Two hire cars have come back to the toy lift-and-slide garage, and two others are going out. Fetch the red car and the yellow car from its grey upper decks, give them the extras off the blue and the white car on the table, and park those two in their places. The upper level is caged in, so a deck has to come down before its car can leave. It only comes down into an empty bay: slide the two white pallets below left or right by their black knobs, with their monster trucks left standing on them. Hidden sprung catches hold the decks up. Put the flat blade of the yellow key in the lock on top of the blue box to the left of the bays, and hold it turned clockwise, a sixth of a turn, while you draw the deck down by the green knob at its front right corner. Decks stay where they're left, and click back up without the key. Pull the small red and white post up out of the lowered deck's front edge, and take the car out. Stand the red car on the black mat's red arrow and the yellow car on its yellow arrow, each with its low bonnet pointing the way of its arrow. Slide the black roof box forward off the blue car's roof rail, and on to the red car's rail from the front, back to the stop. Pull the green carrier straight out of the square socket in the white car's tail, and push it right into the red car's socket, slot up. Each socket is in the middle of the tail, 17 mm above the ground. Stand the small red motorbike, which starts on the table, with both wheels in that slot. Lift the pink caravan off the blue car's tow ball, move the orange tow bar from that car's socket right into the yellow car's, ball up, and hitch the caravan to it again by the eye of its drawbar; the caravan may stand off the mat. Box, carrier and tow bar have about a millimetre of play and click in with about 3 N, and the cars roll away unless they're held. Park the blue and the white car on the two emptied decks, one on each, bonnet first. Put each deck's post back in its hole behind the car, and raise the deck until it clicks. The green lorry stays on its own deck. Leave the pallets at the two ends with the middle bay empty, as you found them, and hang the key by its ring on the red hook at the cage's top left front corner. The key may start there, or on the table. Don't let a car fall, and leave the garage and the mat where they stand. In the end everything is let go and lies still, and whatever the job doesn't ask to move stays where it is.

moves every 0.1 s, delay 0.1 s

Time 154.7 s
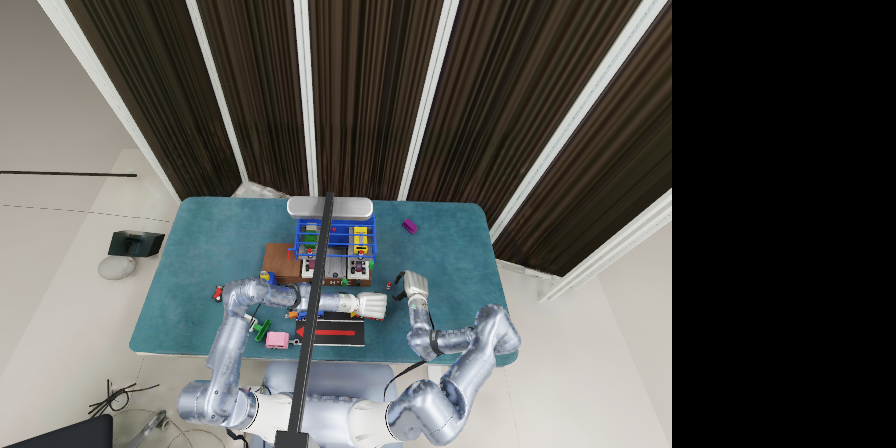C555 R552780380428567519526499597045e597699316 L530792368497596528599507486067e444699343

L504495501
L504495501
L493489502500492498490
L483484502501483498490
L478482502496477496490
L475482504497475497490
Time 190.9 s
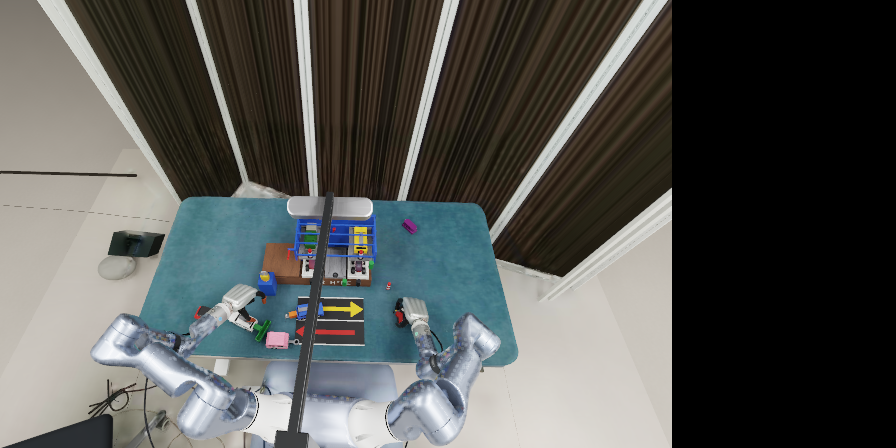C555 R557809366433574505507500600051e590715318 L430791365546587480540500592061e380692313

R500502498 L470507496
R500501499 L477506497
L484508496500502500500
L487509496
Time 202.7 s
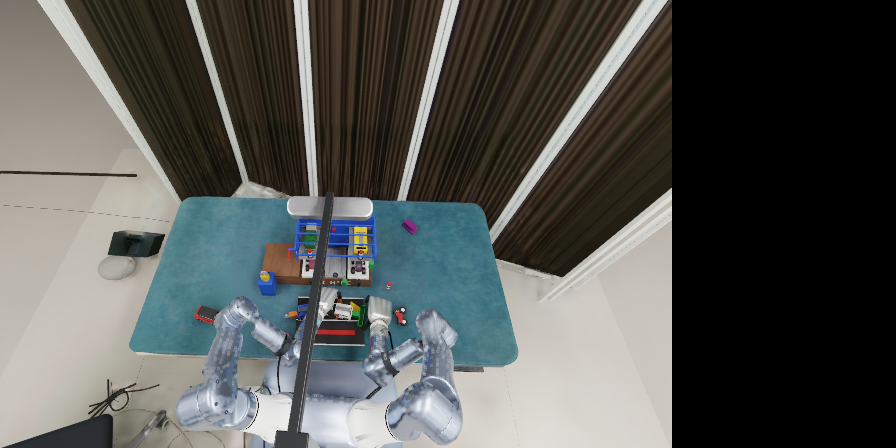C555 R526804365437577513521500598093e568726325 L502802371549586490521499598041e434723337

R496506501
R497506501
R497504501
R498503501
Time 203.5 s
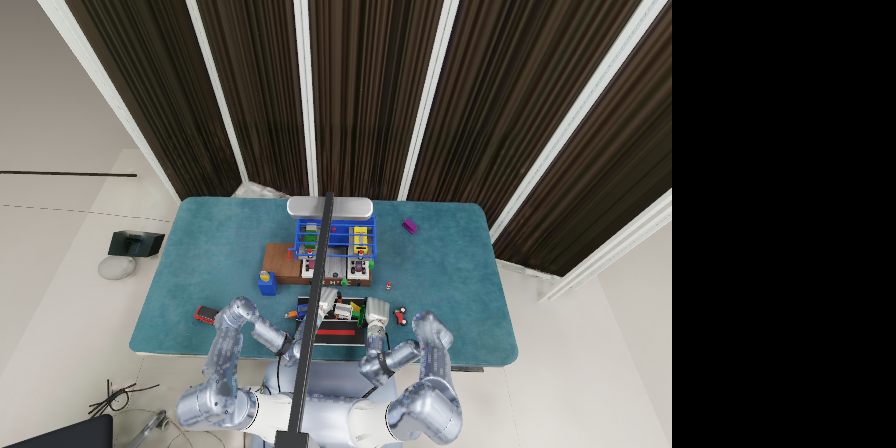C555 R524807365437577514522500597079e566728324 L502802371549586490521499598041e434723337

R499500501500500500493
R500500501500500500493
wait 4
R502500500
R504500500
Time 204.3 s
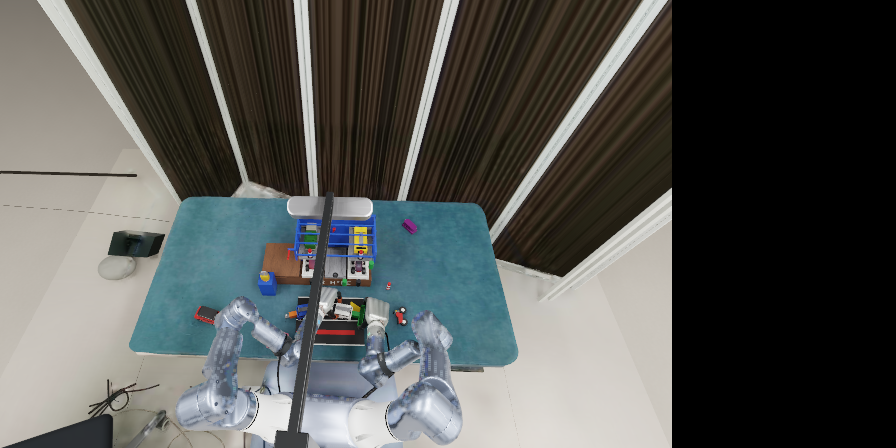C555 R524807365438577514522500597079e566728324 L502802371549586490521499598041e434723337

R509500499
R513500498
R519500497
R523500496
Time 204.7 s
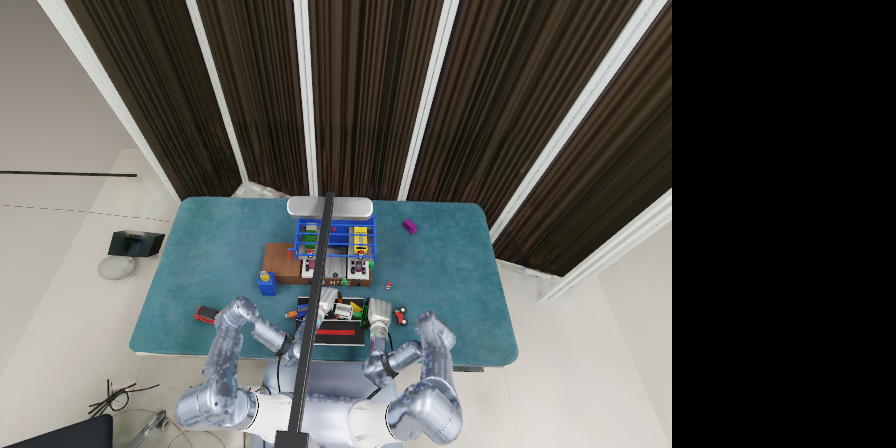C555 R527807365437576514522500598079e569728324 L502802371550586490522499598041e434723337

R516500498
R512500498
R512499497
R515500497
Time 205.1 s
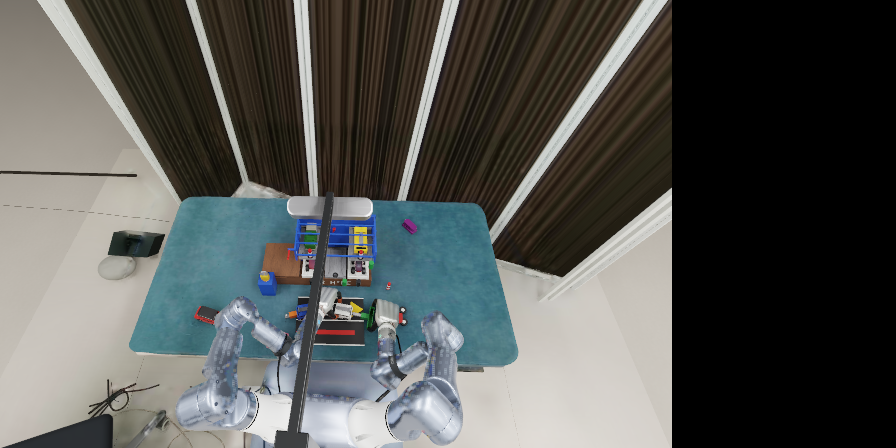C555 R534807363437577514522500598079e573726323 L502802371549586490521499598041e434723337

R509499499
R508492499
R509485498
R508489500
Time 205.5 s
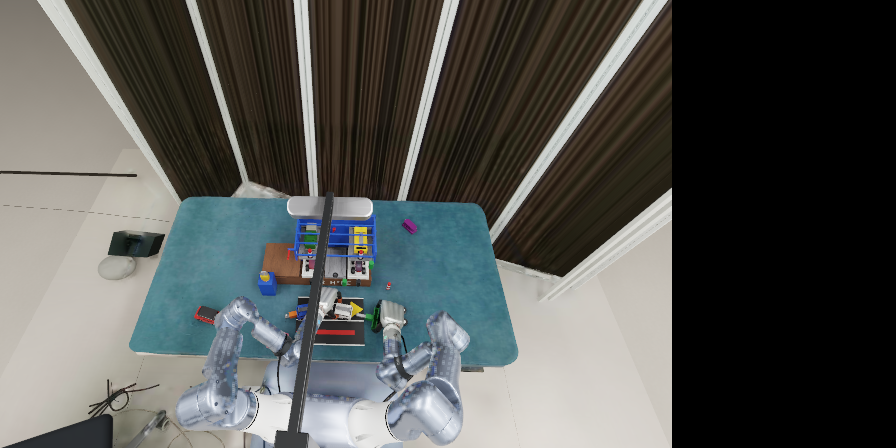C555 R537805362437577514522500598079e576724323 L502802371549586490521499598041e434723337

R504496500
hold
hold
hold
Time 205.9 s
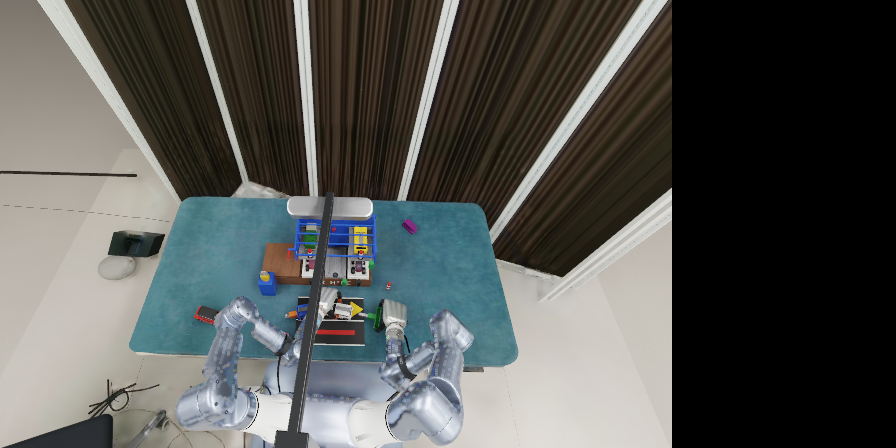C555 R539803362438577514522500598079e577723323 L502802371549586490521499598041e434722338

hold
L501490500
L502480500
L504466499500499499490
L504458500
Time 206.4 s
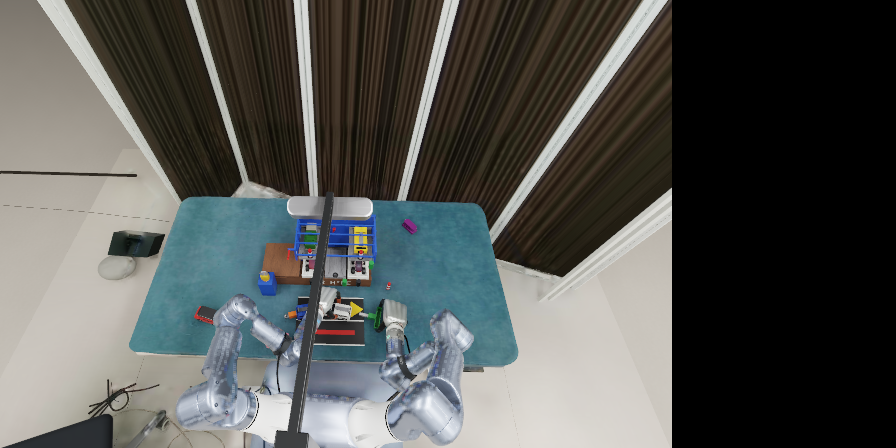C555 R539803362438577514522500598079e578723323 L501799370548587489521501598041e432720339

L489467500
L475478500
L466485501
L482489502
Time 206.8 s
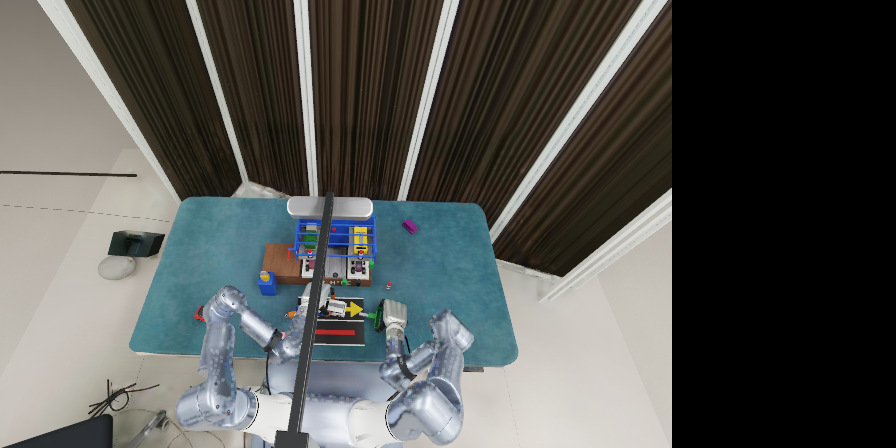C555 R539803362438577514522500598079e578723323 L494788369548587489520501598041e426712341

L482491501502501499490
L475491498501502498490
L465491501
L480493501
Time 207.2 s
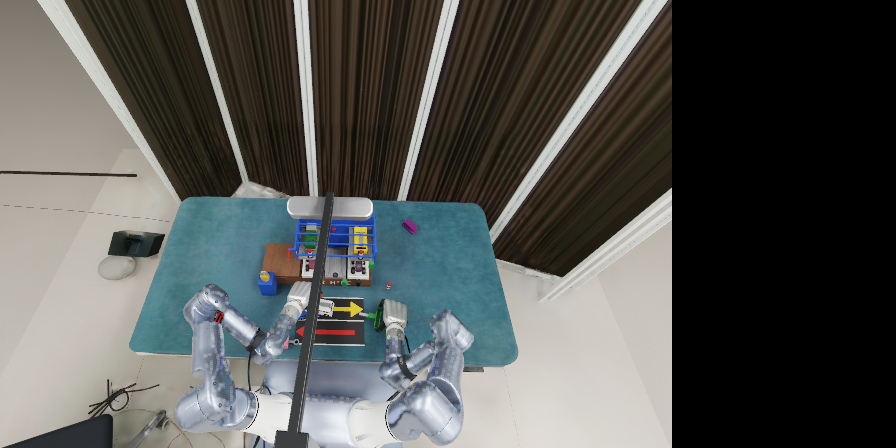C555 R539803362438577514522500598079e578723323 L483786368549587489520501598041e416708339

L482494500502502499490
L475494499501503498490
L465495501
L481495500
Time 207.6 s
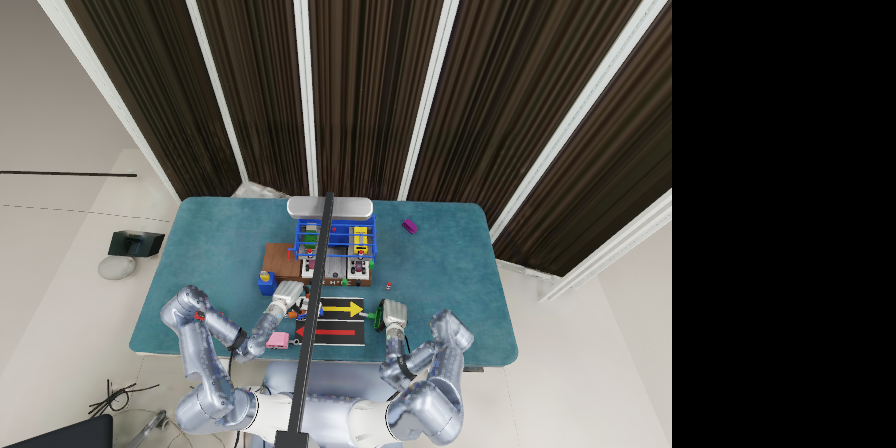C555 R539803362438577514522500598079e578723323 L471785368549586489522500598041e405703336

L482497500
L475498500502502499490
L465500501502502500490
L481498501
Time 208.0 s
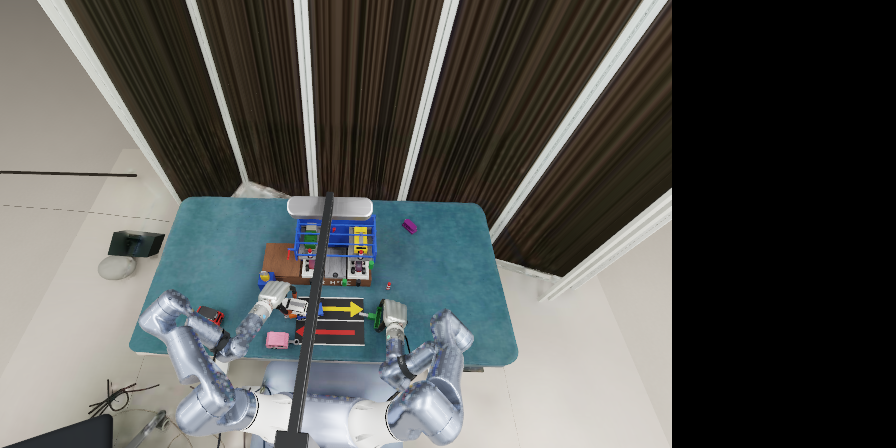C555 R539803362438577514522500598079e578723323 L460786368549586489522500598041e396699331

L481501502
L475503502501503499490
L465506502
L481502501
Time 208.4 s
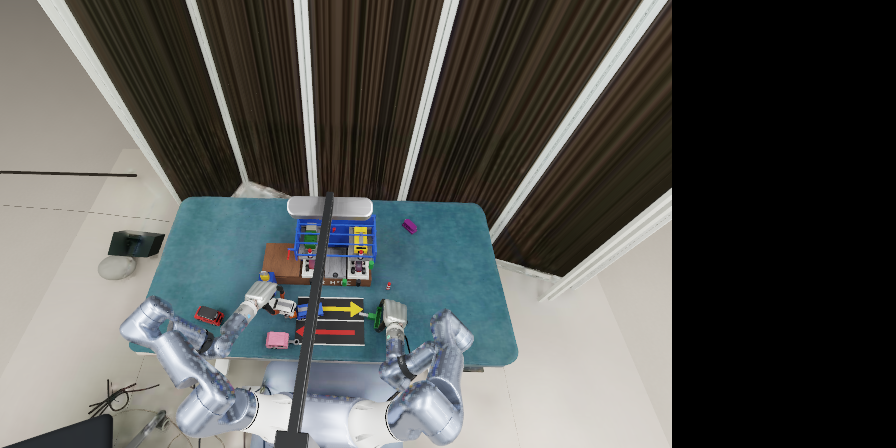C555 R539803362438577514522500598079e578723323 L449788369550586488524500597041e390695325

L483504501501503501490
L477507503502503499490
L467511503502503501490
L482506501501503501490
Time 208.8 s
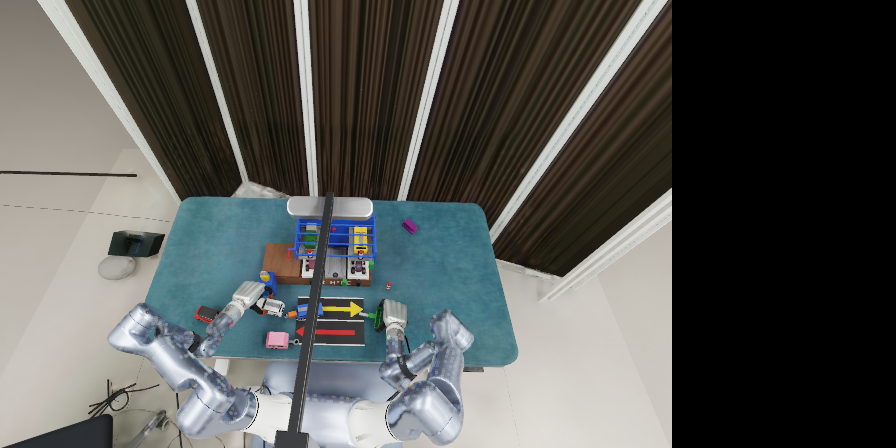C555 R539803362438577514522500598079e578723323 L438791370549586488525500597041e385695320

L483506502501503500490
L478508503501503499490
L473512501501503501490
L487507500501503501490
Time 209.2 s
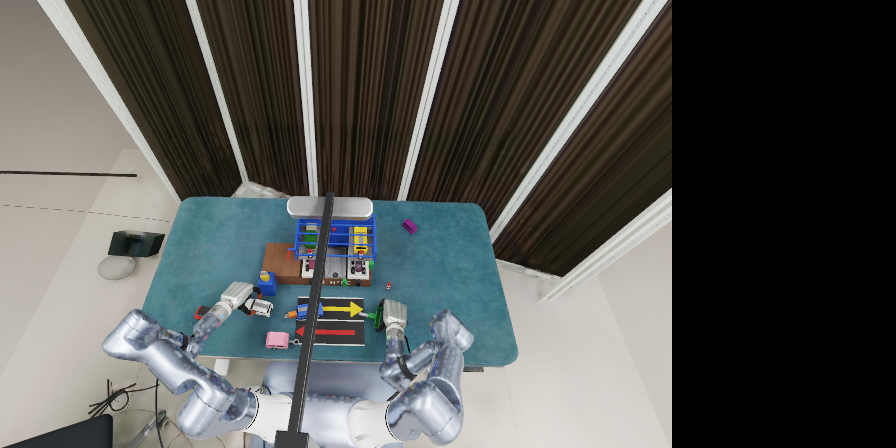C555 R539803362438577514522500598079e578723323 L427795371549586487527499596041e383696317

L491505500501503500490
L491505502
L489506501
L493504501
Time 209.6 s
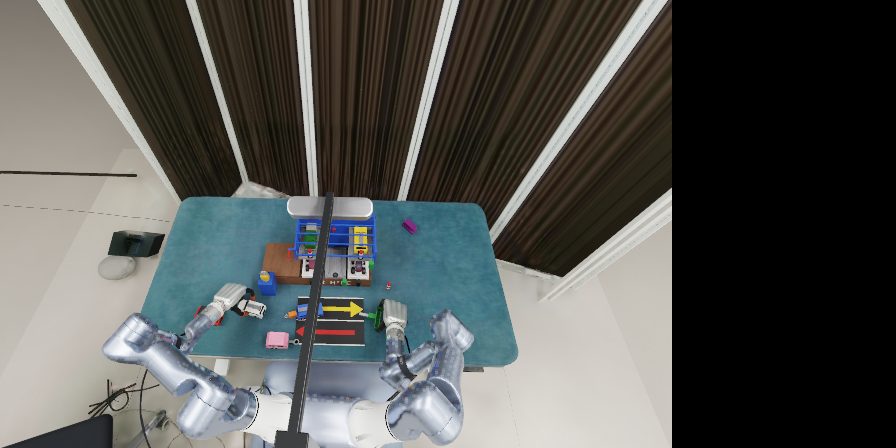C555 R539803362438577514522500598079e578723323 L421799371549586486528500596041e382699316

L497502501
L500503501
L502504501501502500490
L501505501
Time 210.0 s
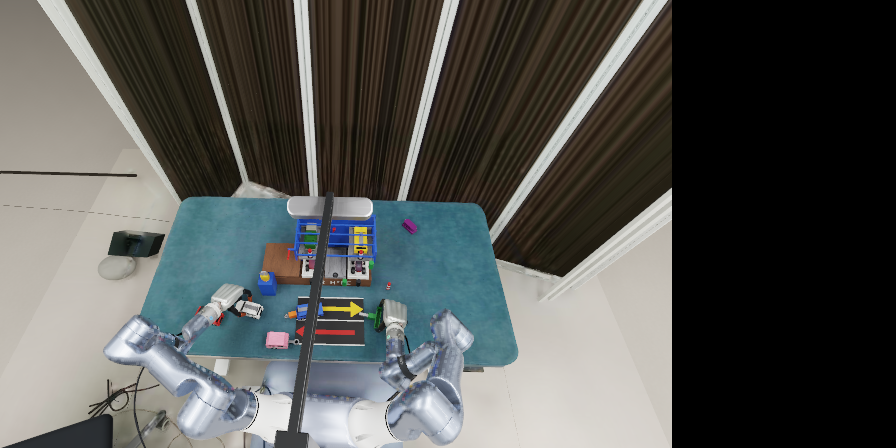C555 R539803362438577514522500598079e578723323 L418801372548587486529499596041e382701316

L501504501
L501504500
L502503500
L503501500
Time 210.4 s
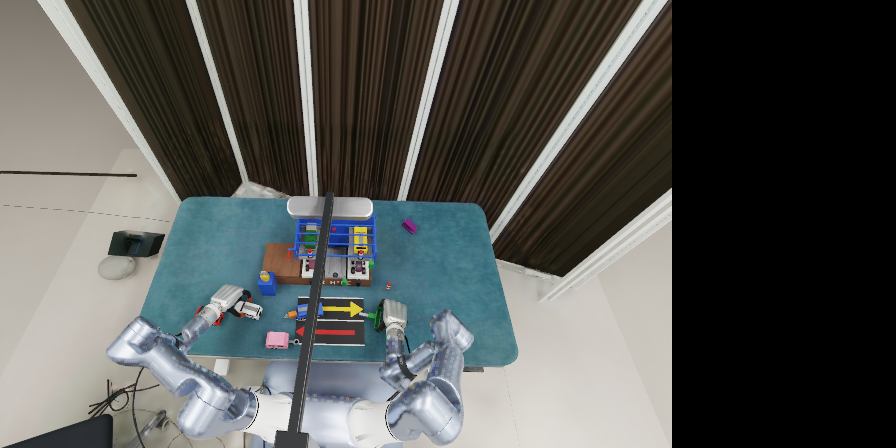C555 R539803362438577514522500598079e578723323 L417803372548587487529499596041e382703316

L503501499
L503501499
L503501499
L503501499
L503501499
L503501498
L503501498
L503501499
L503501499
L503501498
L503501498
L503501498
L503501498499502500522
L503501498499502500522
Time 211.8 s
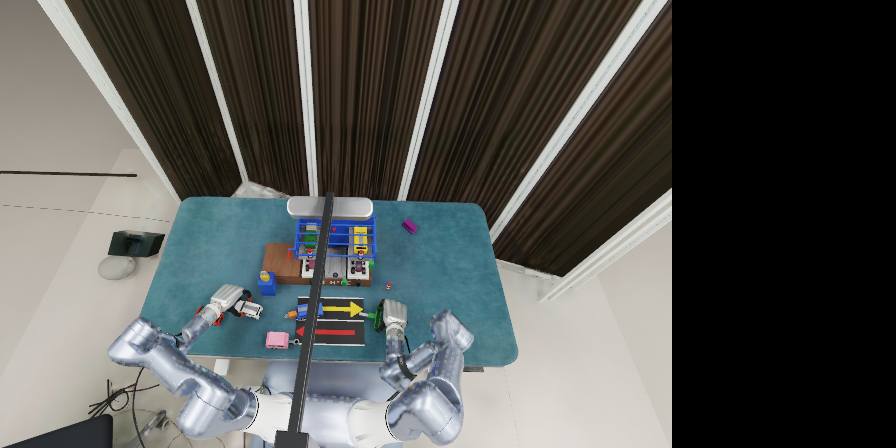C555 R539803362438577514522500598079e578723323 L418803372548587487529498596042e382704316

L502501499500501500510
L503498502501500499505
L502498502
L502497502
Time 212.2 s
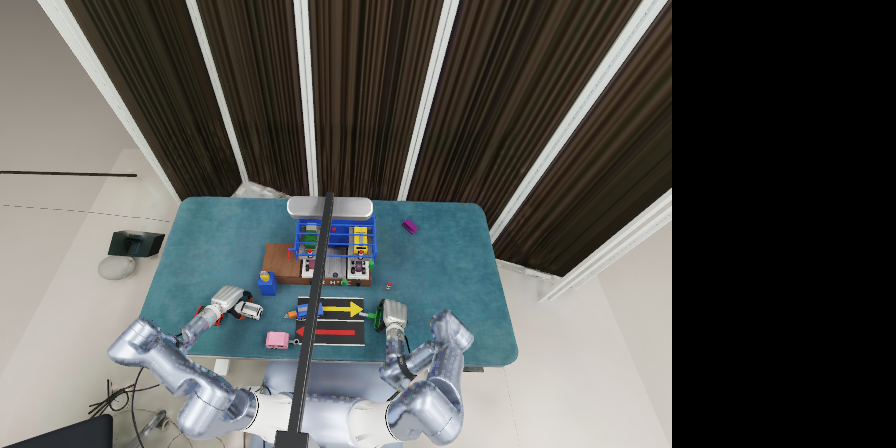C555 R539803362438577514522500598079e578723323 L418804371548587485530499595050e382703316

L499486503501501500507
L495476504501501500507
L484470502500501500506
L477470497
L471477494
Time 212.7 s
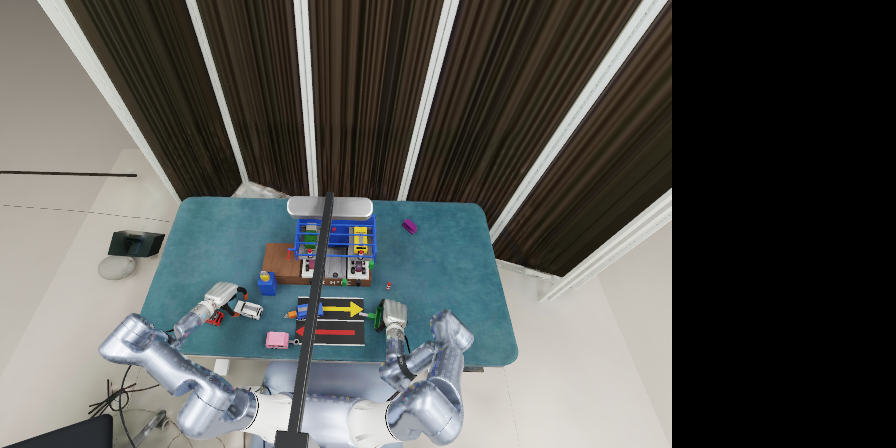C555 R539803362438577514522500598079e578723323 L413796371549586485529500596054e381696315

L471484492500501501500
L471489491
L470490493
L468493493
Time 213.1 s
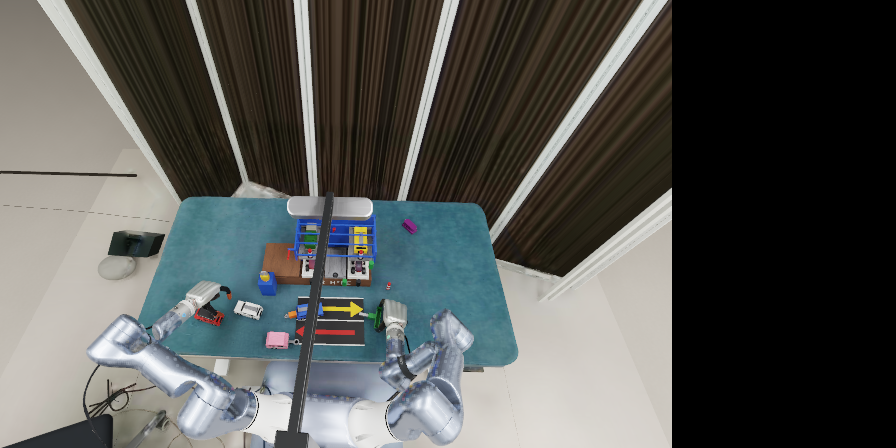C555 R539803362438577514522500598079e578723323 L400790369548586484529501596055e380691312

L469496493
L471500494500501500500
L472502495
L475503496
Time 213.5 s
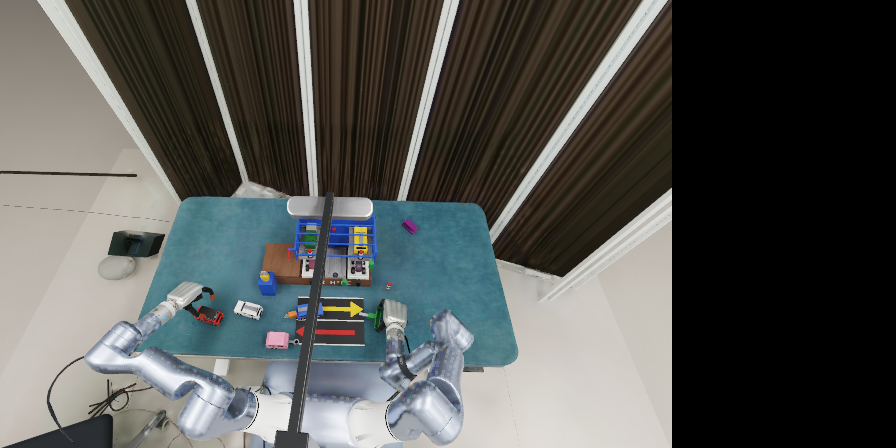C555 R539803362438577514522500598079e578723323 L386788367548586485529501596055e378695310

L484502497
L495508498
L501512500
L503513500
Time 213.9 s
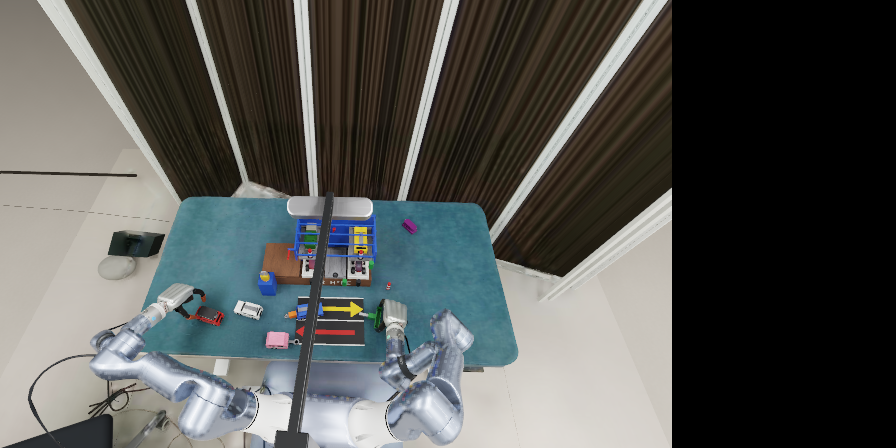C555 R539803362438577514522500598079e578723323 L379791366547587485529501596055e378702308

L501510501501500500500
L501508501
L502506501
L502505502
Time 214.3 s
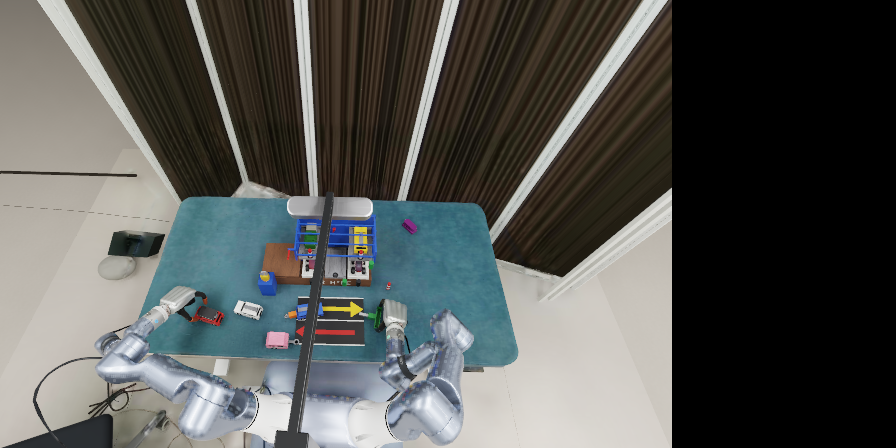C555 R539803362438577514522500598079e578723323 L379796366547587485529501596055e378707307

L502505502
L502505502
L502502501
hold
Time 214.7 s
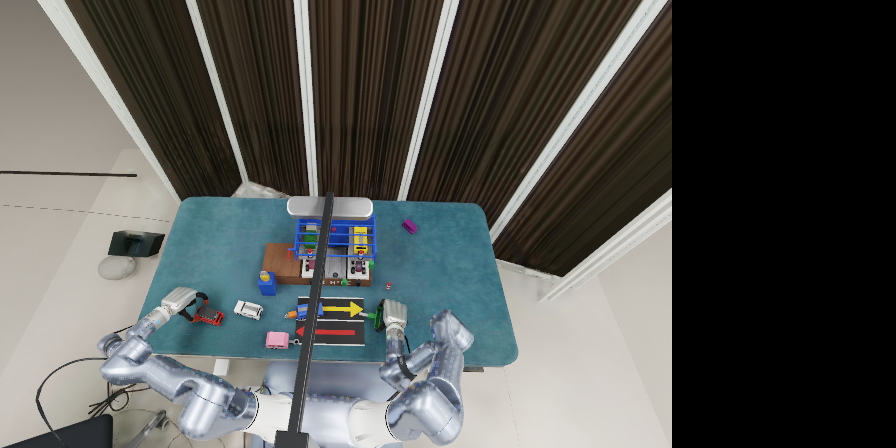C555 R539803362437577514522500598079e578723323 L379798367547587485529501596055e379710307

L501499501
L502499501
L502499501
L502498501
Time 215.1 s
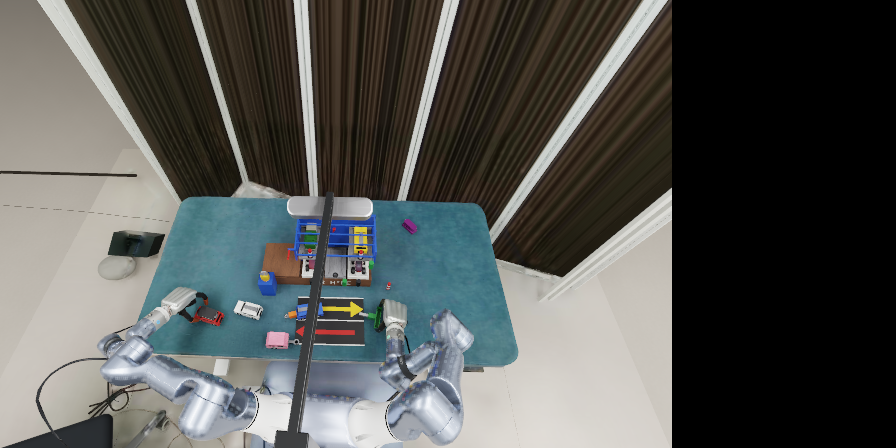C555 R539803362437577514522500598079e578723323 L379798367547587485529501596055e379711307

L502498501
L502499501
L502499501
L502498501
L502498500
L503499500
L502499501
L502498501
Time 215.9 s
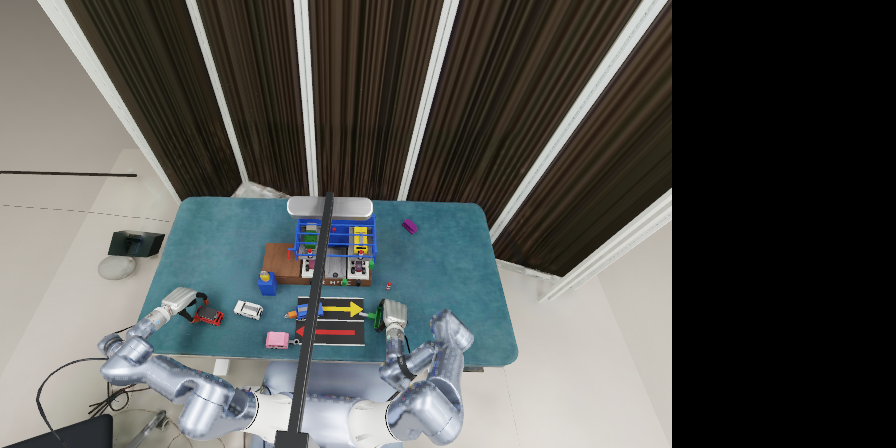C555 R539803362437577514522500598079e578723323 L379798367547587485529501596055e379711307

L502498501
L502499501
L502498501
L502498501
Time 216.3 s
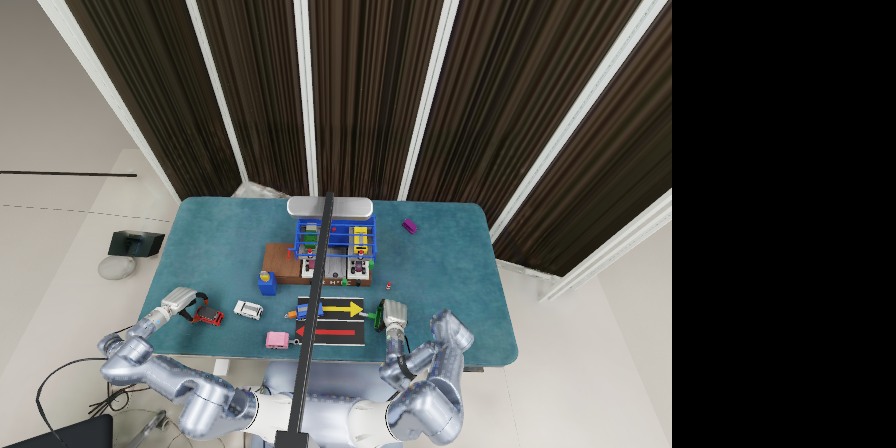C555 R539803362437577514522500598079e578723323 L379798367547587485529501596055e379711307

L502499501
L504505500
L506510500
L506511499
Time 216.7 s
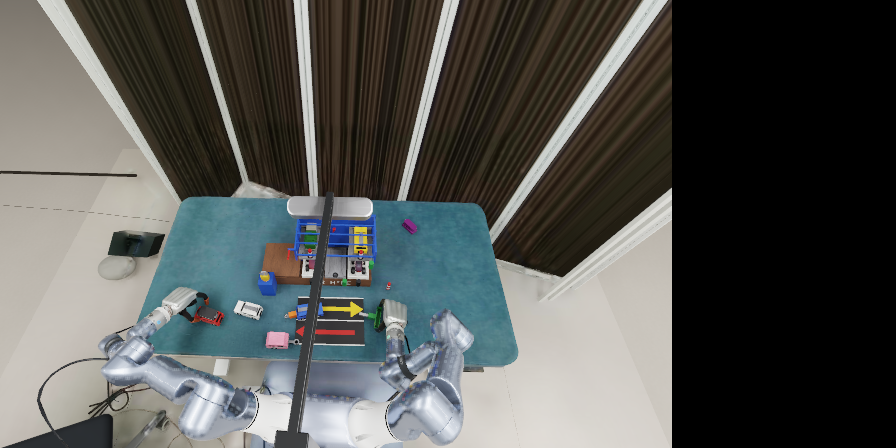C555 R539803362437577514522500598079e578723323 L379800367547587485529500596055e379712307

L504509500
L503506500
L503503500
L502500501501500499468
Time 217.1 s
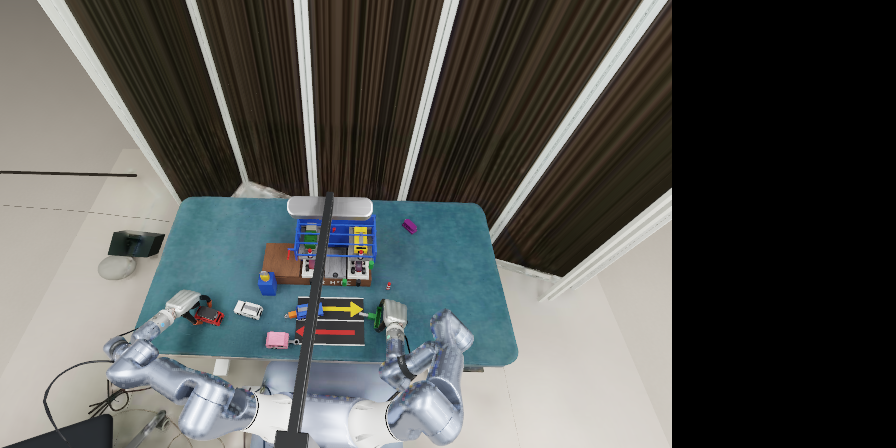C555 R539803362437577514522500598079e578723323 L381803366547587485529501596055e380716306

L501499501501500499468
L502499500500500499487
L502499501500501499490
L502499501500501500490
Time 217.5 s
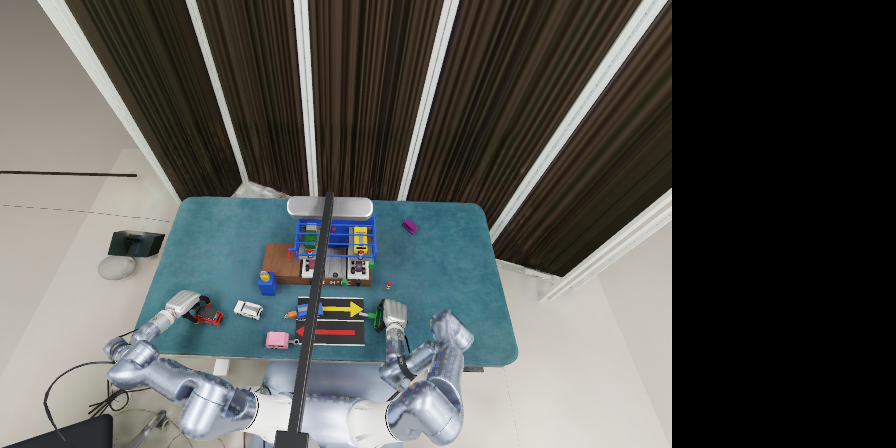C555 R539803362437577514522500598079e578723323 L380803366548587486529500596041e380717306

L503499500500501500490
L502496500
L502493501
L502484501
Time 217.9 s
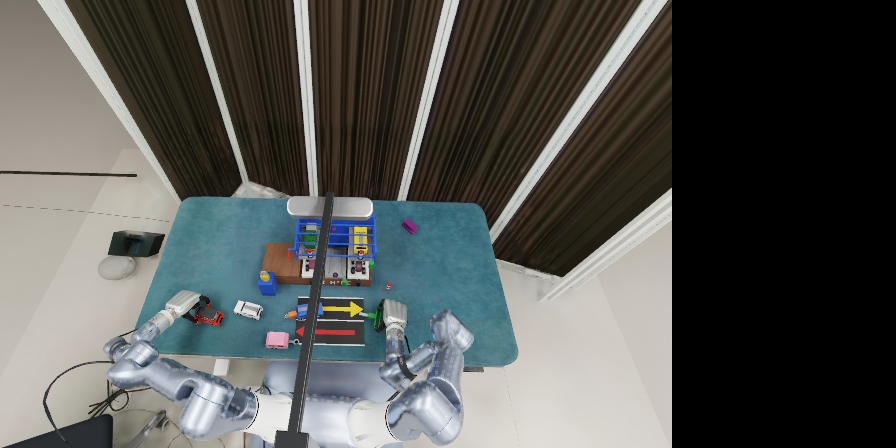C555 R539803362437577514522500598079e578723323 L381803366548587485529501596041e380715306

L502476502
L501482503
L501492503
L503498501
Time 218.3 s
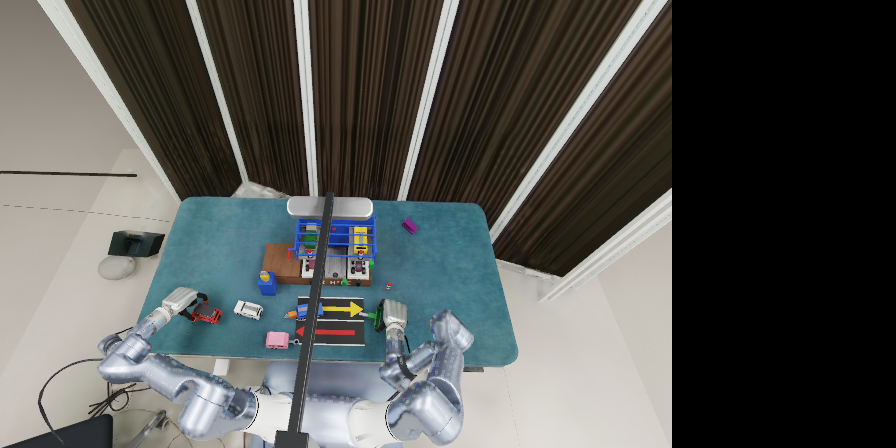C555 R539803362437577514522500598079e578723323 L380797366548587485529500596041e378708307

L503499501
L503499502
L502498502
L502498502
L503498501
L503498501
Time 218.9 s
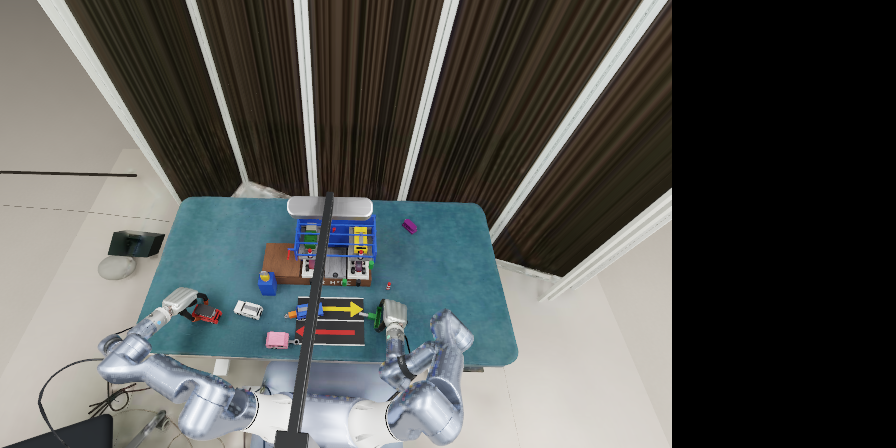C555 R539803362437577514522500598079e578723323 L380797366548587485529501596041e378708307

L503498502
L502498502
L502498502
L502498501
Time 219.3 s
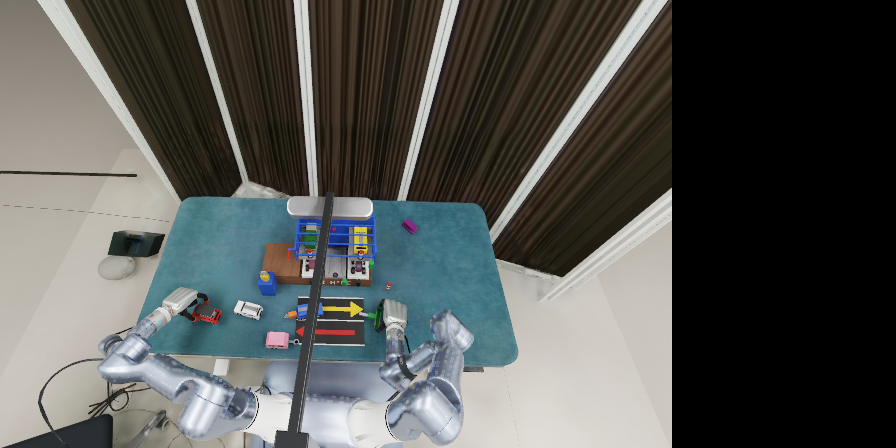C555 R539803362437577514522500598079e578723323 L380797366548587485529501596041e378707308

L503498501
L516490501
L529483501501500499490
L534476505
L520483506
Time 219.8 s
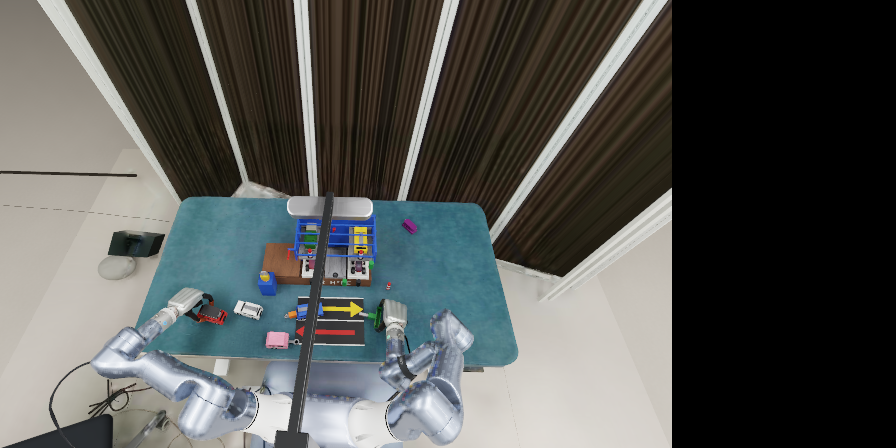C555 R539803362437577514522500598079e578723323 L387794365547587485529501596041e378700309

L522486506501499500490
L530486504
L538482506
L523487506
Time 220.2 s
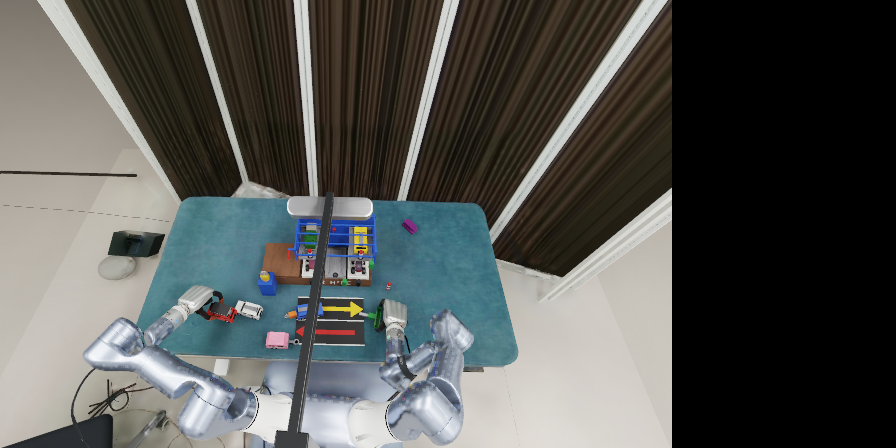C555 R539803362437577514522500598079e578723323 L398790365547587486528501596041e379691311

L524491506
L532492505501499499490
L541489507
L525491506
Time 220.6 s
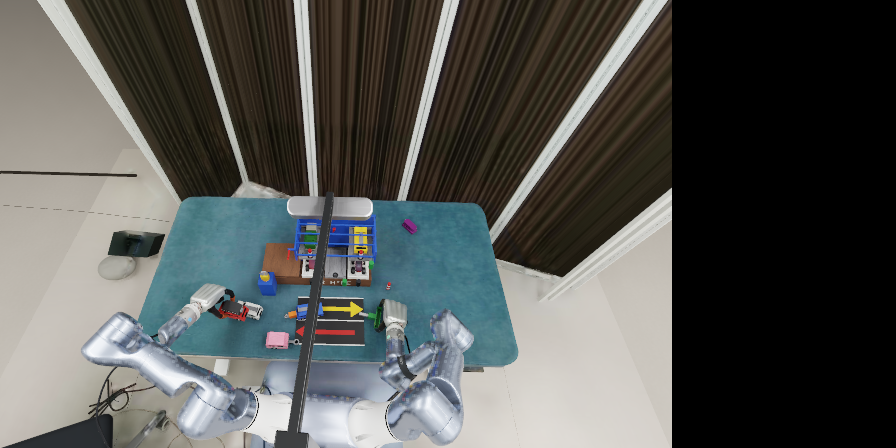C555 R539803362437577514522500598079e578723323 L409787365547587486527501596041e380686312

L525493506502499499490
L532494506
L542492507
L526493506
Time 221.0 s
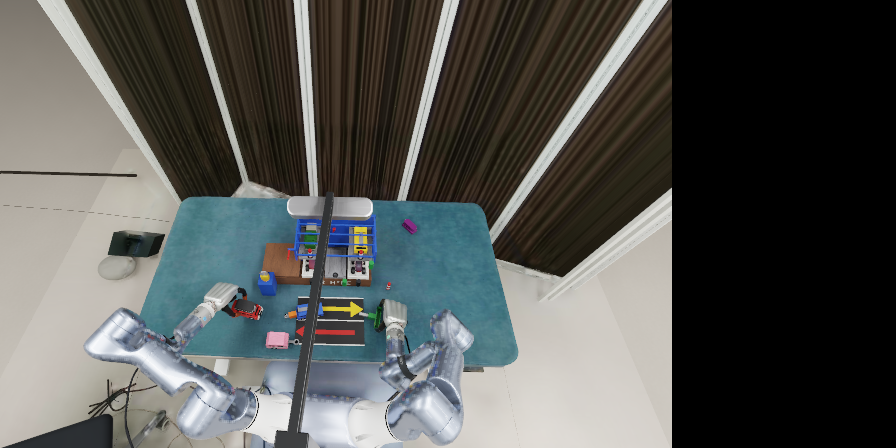C555 R539803362437577514522500598079e578723323 L420786366547588487526500597041e382685314

L527494505500499498490
L533495506
L543493507501499498490e506508511
L526494506e503507506
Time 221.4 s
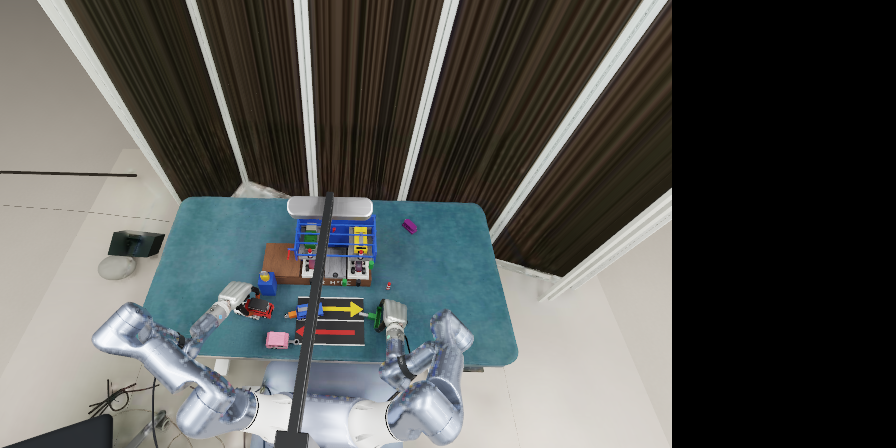C555 R539803362437577514522500598079e578723323 L431785367546588487525501597041e384686318

L527495506501499497490
L533496507
L543494507502500498490
L527494506
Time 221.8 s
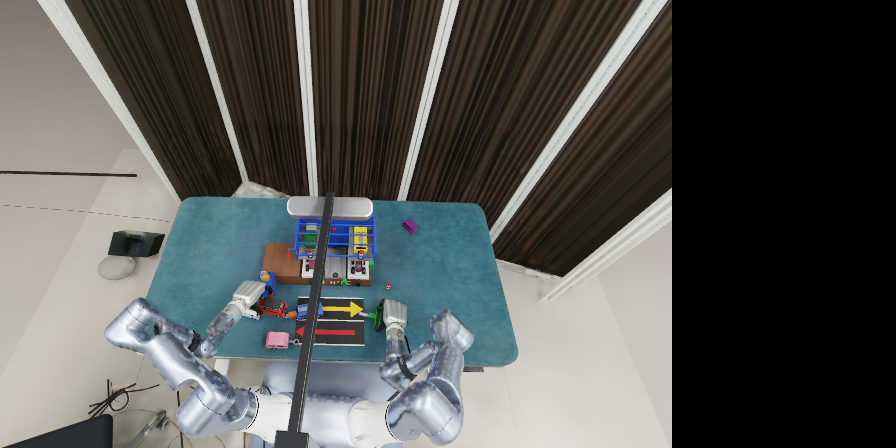C555 R539803362437577514522500598079e578723323 L443785368547588488524501597041e387689322

L527494505
L533495506501499499490
L543494506
L527495505
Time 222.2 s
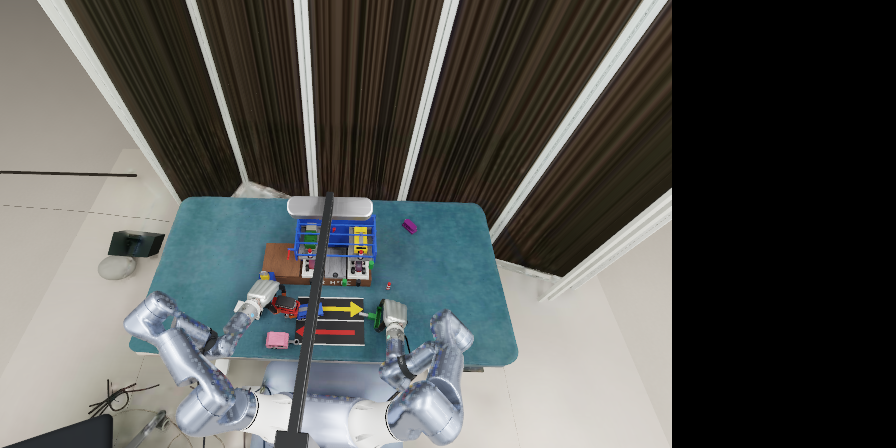C555 R539803362437577514522500598079e577723323 L454785369547588489522500597041e394694329

R497503506 L526496505501499498490
R494506511500498500490 L532496507
R491507513 L543495506501499498490
R493505508 L527495505
